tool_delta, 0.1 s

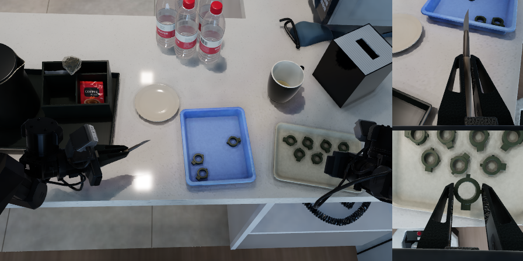R 394 809 364, -6 82 57, 99 11 -7, 28. L -102 795 366, 88 30 36, 38 0 -93, 8. Camera 885, 7 88 47, 100 -8 0

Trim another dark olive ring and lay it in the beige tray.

R479553521485503501472 L500500500500500500492
